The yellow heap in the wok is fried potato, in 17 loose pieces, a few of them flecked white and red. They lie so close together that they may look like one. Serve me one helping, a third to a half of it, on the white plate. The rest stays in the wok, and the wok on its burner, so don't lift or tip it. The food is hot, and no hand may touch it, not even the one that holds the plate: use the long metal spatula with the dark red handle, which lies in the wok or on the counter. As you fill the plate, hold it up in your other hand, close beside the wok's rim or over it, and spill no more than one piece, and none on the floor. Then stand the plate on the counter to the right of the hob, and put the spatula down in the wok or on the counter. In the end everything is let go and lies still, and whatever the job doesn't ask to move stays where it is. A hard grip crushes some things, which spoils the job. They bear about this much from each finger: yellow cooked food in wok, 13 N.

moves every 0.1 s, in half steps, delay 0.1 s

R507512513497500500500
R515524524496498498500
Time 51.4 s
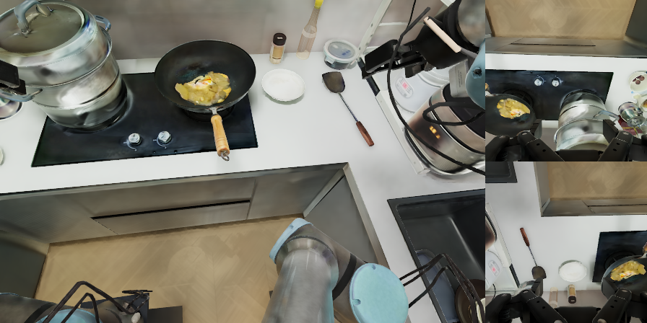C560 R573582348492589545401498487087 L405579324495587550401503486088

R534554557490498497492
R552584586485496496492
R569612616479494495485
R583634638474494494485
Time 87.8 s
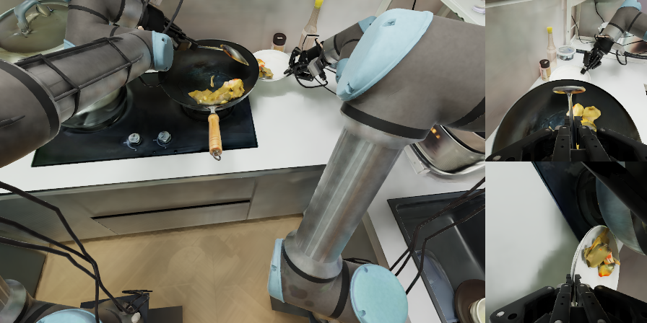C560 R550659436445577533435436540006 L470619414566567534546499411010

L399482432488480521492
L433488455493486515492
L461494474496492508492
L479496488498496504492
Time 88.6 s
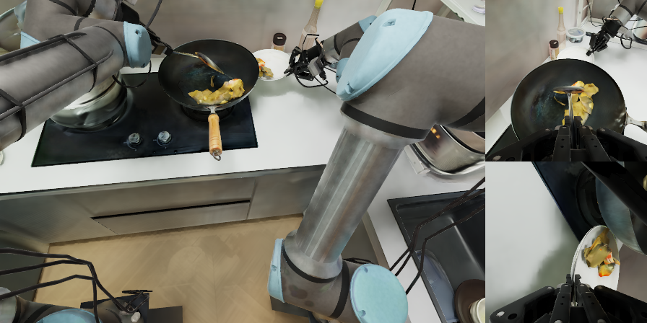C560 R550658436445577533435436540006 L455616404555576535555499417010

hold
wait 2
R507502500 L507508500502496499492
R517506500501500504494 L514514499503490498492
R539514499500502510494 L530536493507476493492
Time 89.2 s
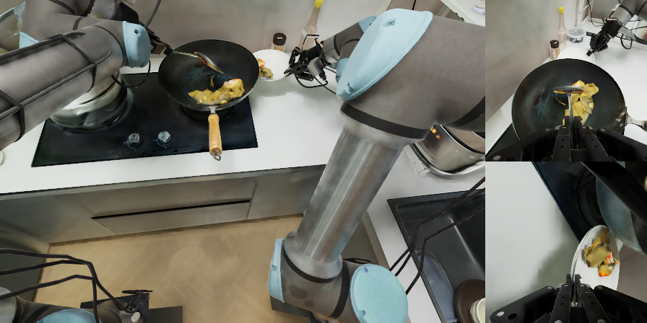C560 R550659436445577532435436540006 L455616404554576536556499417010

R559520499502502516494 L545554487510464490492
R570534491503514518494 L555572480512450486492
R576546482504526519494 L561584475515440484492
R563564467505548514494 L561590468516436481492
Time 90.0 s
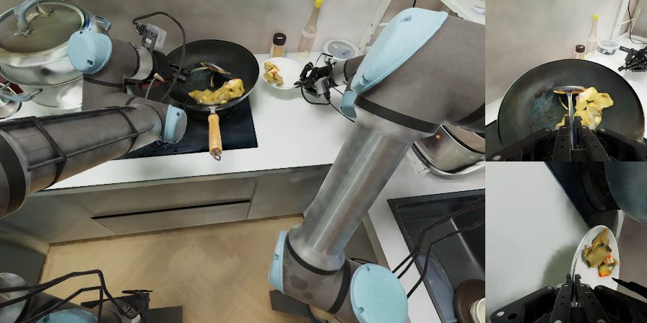C560 R562670431448570548453429552006 L466633400542566563584499445010

R504576472503536500494 L516562478513476488492
R500556483502520499494 L510554483511486492492
R501540492502512499494 L505552486510492493492
R501524494 L503548490511496495492
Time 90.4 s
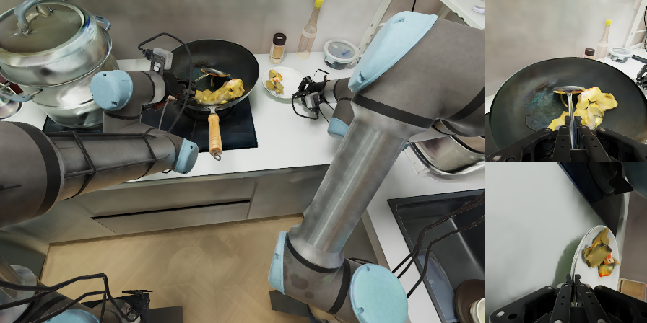C560 R563679428457570557463428559006 L469640397537559571590498456010

R500514497 L501544492509498496492
R502508499 L500536493508500497492
R500504500 L501530494505500496492
L501522494
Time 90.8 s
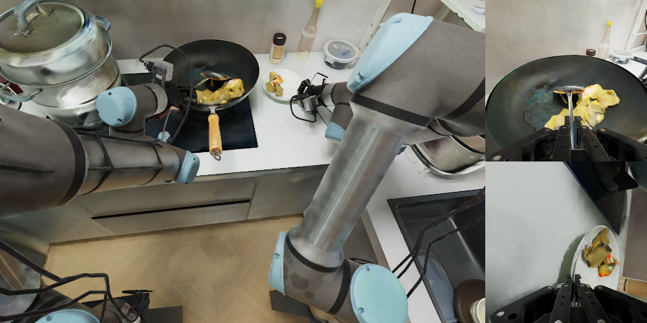C560 R563681427458570558464428560006 L469645396537556574590498457010

L500514497
L500510497
L502506499
L502504499
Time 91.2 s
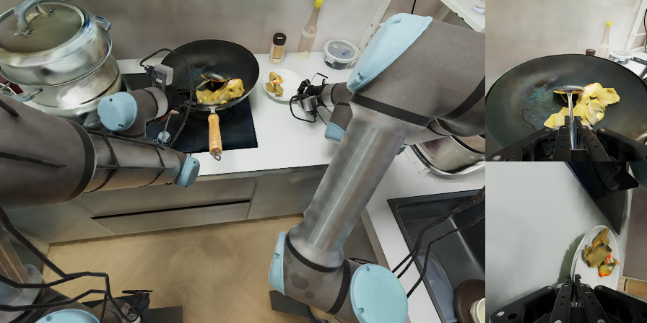C560 R563682427458570558464428559006 L469647396538555575590497457010

L500504500
hold
hold
hold
hold
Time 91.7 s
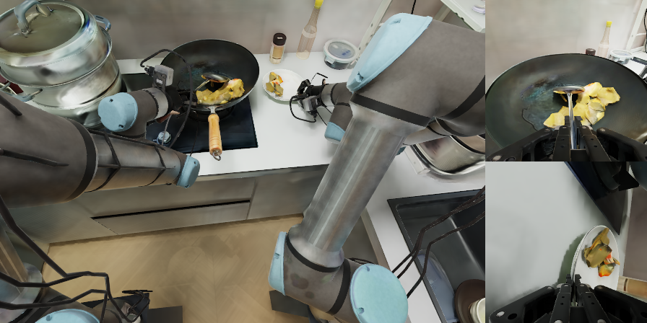C560 R563682427458570558464428559006 L469648396538555575590497457010

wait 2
R502498499500500500514 L499498498500500500522
R502498499500500500509 L498498497500500500522
R502498499500500500509 L499498496500500500522
R502496499500500500509 L499496496501500502522
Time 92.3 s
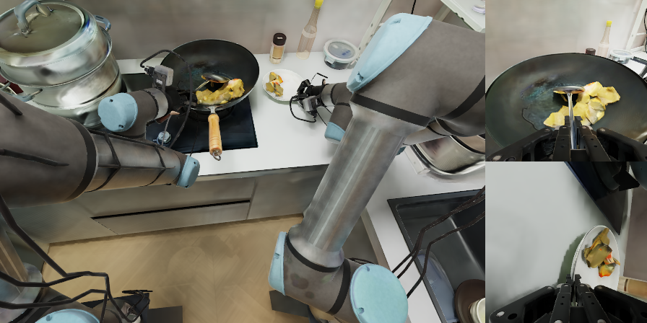C560 R563682427458570558464428560008 L469648396538555575590497457013

R503496498 L499494496501500502514
R503496498 L499494496
R509486489 L494474485
R515476479 L487456472
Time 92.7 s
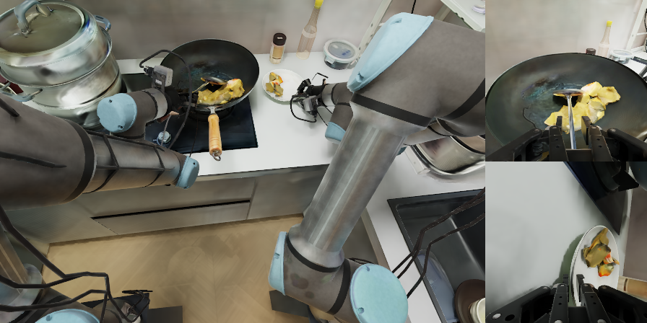C560 R564681427458570558464428560014 L468647395538555575590497457031

R524456465 L478430456
R533440454 L472410444
R537410446 L465380431
R541384443 L461356422
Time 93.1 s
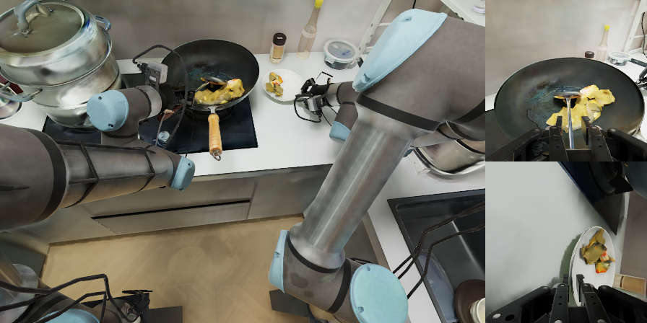C560 R566676423458570558464428560014 L466640391537555575590498457031

R535380450 L464362427
R530384456 L467374435
R519416469 L476412453
R510446480 L486444471
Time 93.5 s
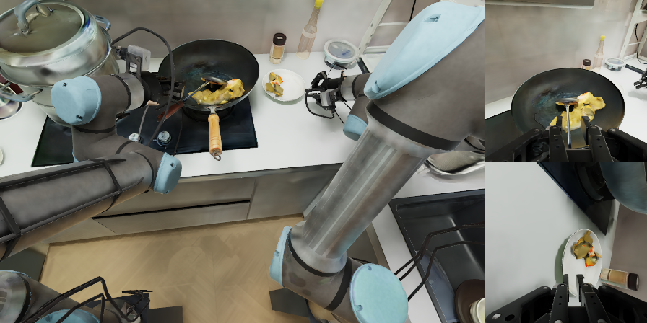C560 R571663417458570558464428560014 L462624383538555575590498457031

R505470489 L493470483
R502486496 L497486492
R500494500 L499494496
hold
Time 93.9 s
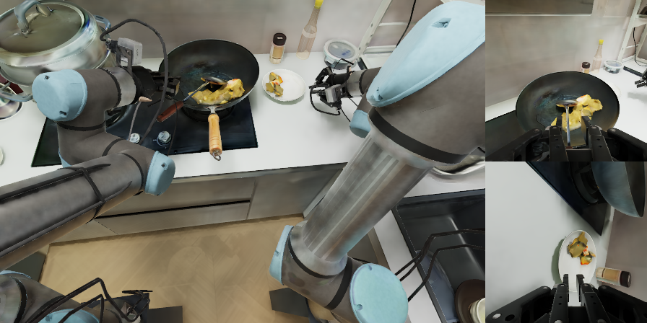C560 R572657415458570558464428560014 L461619380538555575590498457031

hold
hold
hold
hold
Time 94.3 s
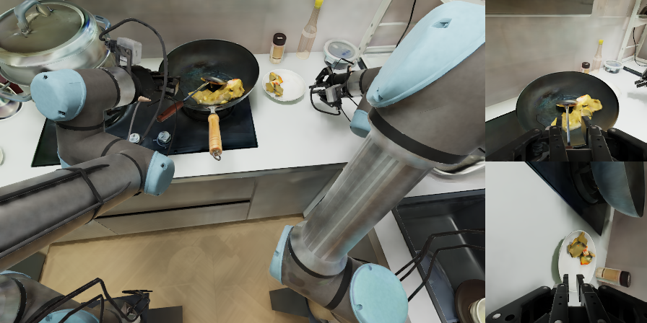C560 R572657415458570558464428560014 L460618380537555575590498457031

hold
hold
hold
hold
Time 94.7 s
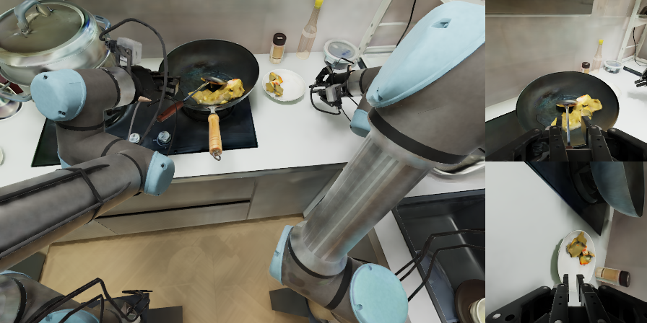C560 R572657416458570558464428559014 L461618380537555575590498457031

hold
hold
hold
hold
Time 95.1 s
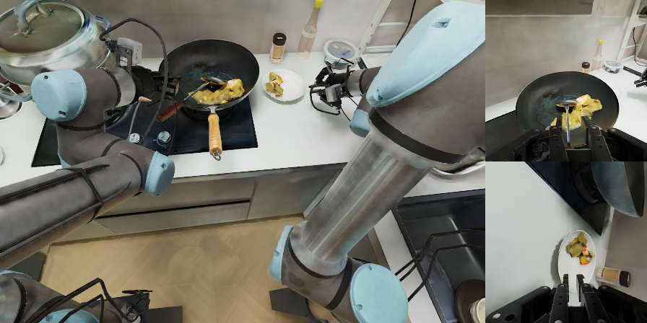C560 R572657416458570558464428560014 L461619380537555575590498457031

hold
hold
hold
hold
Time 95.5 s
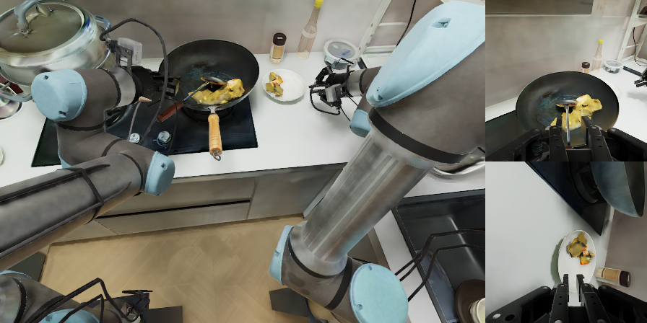C560 R572657416458570558464428560014 L461619380537555575590498457031

done
